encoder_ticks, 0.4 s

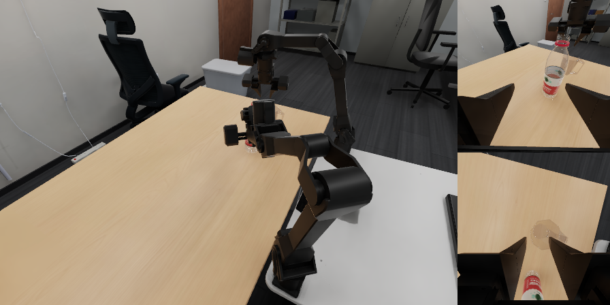R joints 10 110 105 -86 18 85, 359 -295 165, 4 -31 -95, -97 -25 4, 38. L joints -47 78 43 12 -1 0, 288 -2 176, 63 -66 -40, -72 -69 0, 86. Camera -15 608 619, 41 -66 -62, -85 -53 0
2162,3296,3244,1068,2254,3019,38,1515,2941,2539,2181,2041,2045,86

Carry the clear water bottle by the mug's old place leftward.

2162,3295,3247,1067,2255,3020,38,1462,2993,2497,2295,2040,2043,86
